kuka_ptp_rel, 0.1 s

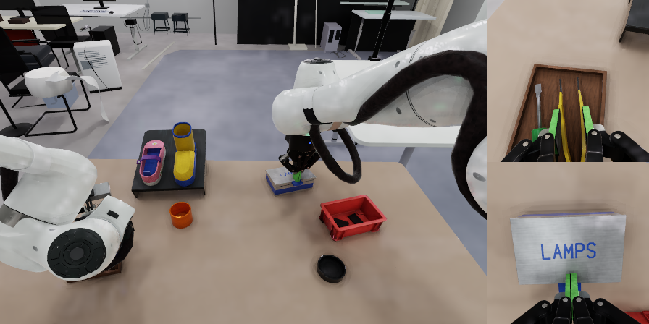R joints 47 24 -27 -101 13 122 1, 598 -157 67, 0 0 -100, 27 -96 0, 0. L joints 10 -19 -24 -164 97 158 -131, 417 357 24, 63 33 -70, 46 -89 0, 30. Camera -19 15 599, 79 -1 -61, -1 -100 1

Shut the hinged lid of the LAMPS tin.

R: PTP_REL {A1 -0.01, A2 0.19, A3 0.02, A4 -0.23, A5 0.17, A6 0.38, A7 -0.13}
R: GRIP(0.2)
L: PTP_REL {A1 -0.04, A2 0.09, A3 -0.08, A4 0.03, A5 -0.01, A6 -0.10, A7 -0.09}
L: GRIP(37.7)
